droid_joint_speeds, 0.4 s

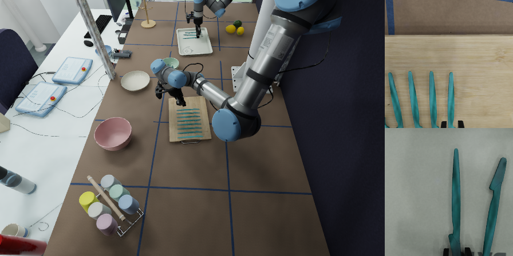R joints 43 -97 101 -58 118 47, 381 -521 20, 0 0 -100, 17 -99 0, 22. L joints -47 -118 -89 -82 -139 -49, 454 303 74, -37 -4 -93, 11 -99 0, 16. Camera 375 1115 994, 2 -57 -82, -100 -3 0

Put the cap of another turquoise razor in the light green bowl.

[0.00, 0.00, 0.00, 0.00, 0.00, 0.00, 0.75, 0.00, 0.00, 0.00, 0.00, 0.00, 0.00, 0.82]
